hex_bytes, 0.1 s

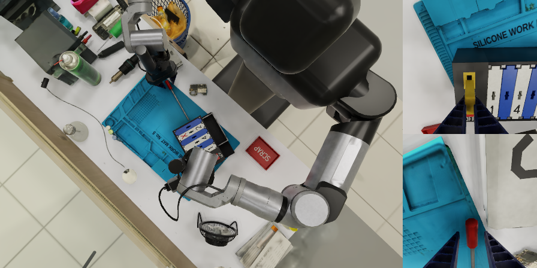R -132 1035 282, 8 98 -16, 87 0 49, 33. L 2 917 -44, 0 100 0, -49 0 87, 11. Camera 1051, 0 100 8, 100 0 0

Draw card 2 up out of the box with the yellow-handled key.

800800800800800800ABA8028047F0800800800FFF
